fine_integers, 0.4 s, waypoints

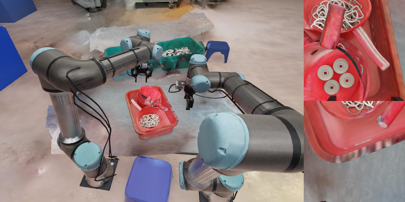R 399 -148 352, 1 0 -100, 100 9 1, 88. L 538 165 395, -13 8 -99, -25 96 11, 65. Camera -264 -16 1024, 70 9 -71, 13 -99 0
39931,-14756,35233,21155,23116,190,8760,53767,16454,39531,3913,-29972,-1523,6536

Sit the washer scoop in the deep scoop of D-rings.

39926,-14742,35230,21153,23113,174,8758,53783,16417,41516,3795,-30003,-1526,8749
